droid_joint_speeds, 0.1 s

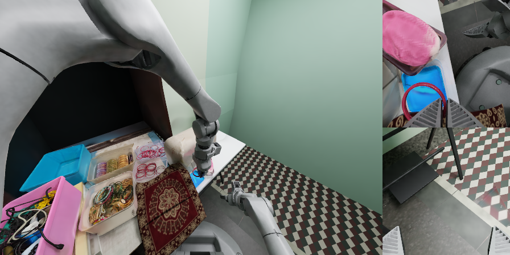R joints -67 0 0 -101 -1 -55 0, 430 -236 -200, 48 -2 -88, 0 -100 2, 119. L joints -78 -11 143 -98 -146 38 6, 403 -14 102, 6 2 -100, -86 -50 -6, 5. Base. Camera 48 26 651, 84 2 -55, 1 -100 -2

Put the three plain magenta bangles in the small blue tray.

[0.00, 0.00, 0.00, 0.00, 0.00, 0.00, 0.00, 0.01, 0.23, 0.03, 0.00, 0.14, -0.10, 0.01, 0.14, 0.99, 0.000, 0.000, 0.00]
